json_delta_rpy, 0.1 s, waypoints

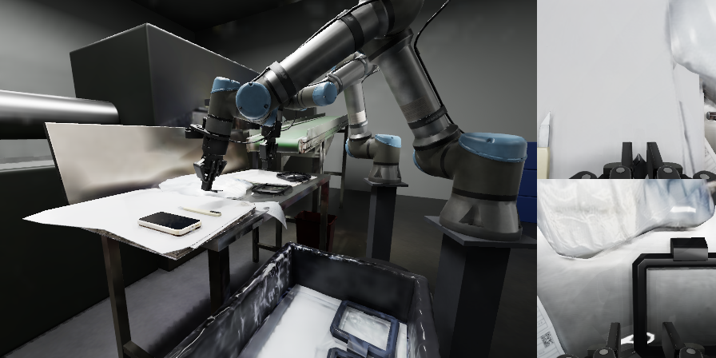R 563 -9 121, 13 -4 -99, -27 -96 0, 36. L 729 213 81, 28 -10 -95, -33 -94 0, 14. Camera 452 901 238, 11 -98 -18, -99 -11 0

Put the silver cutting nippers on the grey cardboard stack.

{"right": {"position": {"x": 0.2, "y": -2.0, "z": -2.0}, "rotation": {"roll": -0.2, "pitch": 0.6, "yaw": -0.5}, "grip": 0.42}, "left": {"position": {"x": 4.6, "y": 12.6, "z": -34.0}, "rotation": {"roll": -0.1, "pitch": -0.5, "yaw": -2.5}, "grip": 0.00}}
